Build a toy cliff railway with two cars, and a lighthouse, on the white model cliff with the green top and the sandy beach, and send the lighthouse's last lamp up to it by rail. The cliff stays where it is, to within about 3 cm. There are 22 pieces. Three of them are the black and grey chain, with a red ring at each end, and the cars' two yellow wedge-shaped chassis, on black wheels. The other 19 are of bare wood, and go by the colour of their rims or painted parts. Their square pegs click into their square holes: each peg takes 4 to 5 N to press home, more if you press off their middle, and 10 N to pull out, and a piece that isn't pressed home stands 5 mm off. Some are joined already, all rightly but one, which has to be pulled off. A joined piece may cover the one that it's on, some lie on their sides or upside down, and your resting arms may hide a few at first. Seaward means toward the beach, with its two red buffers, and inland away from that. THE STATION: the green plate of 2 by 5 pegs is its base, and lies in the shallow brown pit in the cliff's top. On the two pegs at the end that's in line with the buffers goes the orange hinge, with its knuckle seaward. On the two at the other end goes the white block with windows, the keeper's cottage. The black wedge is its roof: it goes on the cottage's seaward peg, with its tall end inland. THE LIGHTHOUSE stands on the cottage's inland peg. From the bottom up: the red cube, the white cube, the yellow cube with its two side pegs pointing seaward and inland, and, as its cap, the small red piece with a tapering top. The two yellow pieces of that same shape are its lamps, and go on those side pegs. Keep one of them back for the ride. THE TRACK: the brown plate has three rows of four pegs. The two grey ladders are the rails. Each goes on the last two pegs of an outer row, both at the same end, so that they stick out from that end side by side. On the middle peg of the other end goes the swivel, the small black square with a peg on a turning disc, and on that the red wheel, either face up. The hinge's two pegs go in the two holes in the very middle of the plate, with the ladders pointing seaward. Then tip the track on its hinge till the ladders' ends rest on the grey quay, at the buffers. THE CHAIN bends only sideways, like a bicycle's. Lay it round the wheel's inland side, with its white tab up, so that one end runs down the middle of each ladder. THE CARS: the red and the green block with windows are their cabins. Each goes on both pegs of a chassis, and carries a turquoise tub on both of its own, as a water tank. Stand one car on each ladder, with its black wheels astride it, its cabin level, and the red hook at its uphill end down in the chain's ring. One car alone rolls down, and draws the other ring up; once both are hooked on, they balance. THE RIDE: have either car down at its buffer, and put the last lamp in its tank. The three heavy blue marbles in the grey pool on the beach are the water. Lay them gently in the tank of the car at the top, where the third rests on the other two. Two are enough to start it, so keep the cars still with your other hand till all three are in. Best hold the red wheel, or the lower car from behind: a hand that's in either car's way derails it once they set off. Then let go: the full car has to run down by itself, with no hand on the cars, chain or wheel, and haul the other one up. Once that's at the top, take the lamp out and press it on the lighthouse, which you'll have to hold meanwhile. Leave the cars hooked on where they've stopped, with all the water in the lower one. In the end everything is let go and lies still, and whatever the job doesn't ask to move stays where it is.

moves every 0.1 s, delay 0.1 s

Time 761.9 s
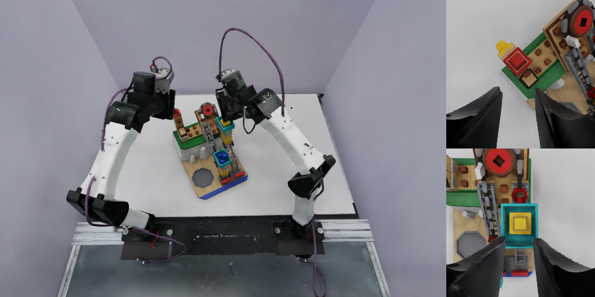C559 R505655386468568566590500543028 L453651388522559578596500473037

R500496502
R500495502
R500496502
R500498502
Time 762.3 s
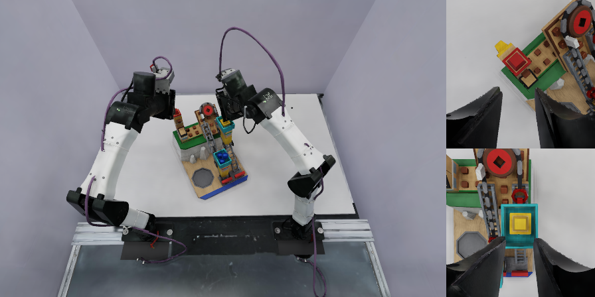C559 R505654386468567567590500543028 L453651388522559578596500473037

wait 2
R500502502
R500504502499500499500
R499509504498500498500
R498513505497499498500
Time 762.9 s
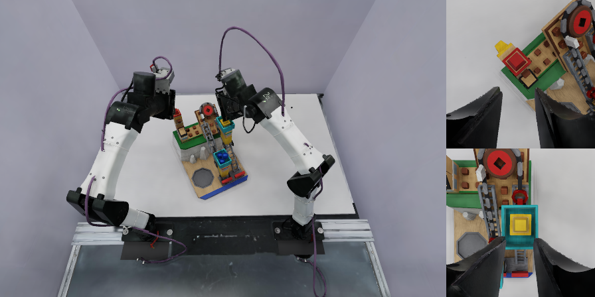C559 R505654386468567567590500543028 L453651388522559578596500473037

R498518506496499497500
R498521507496499497500
R498521506497499498500
R498522505498499498500
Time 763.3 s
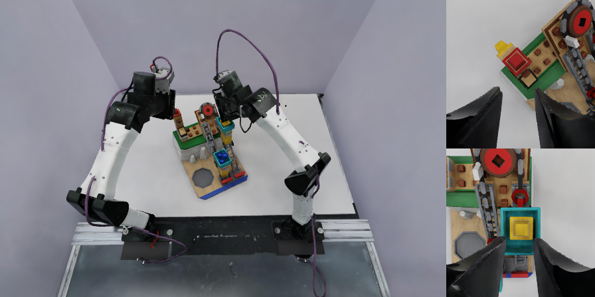C559 R504658387470570565590499543028 L453651388522559578596500473037

R498519504
R498513504
R499506505
R500506505
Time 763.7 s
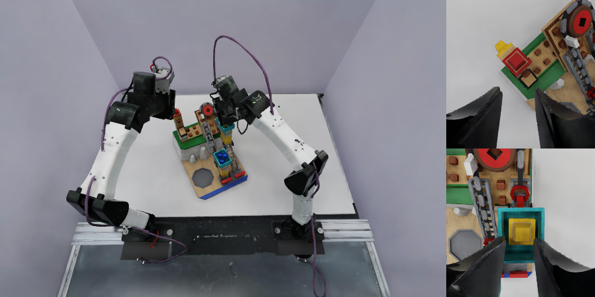C559 R503665388472573562590498543028 L453651388522559578596500473037

R501502503
R501499503502499502500
R501497502503499503500
R501497502503498503500
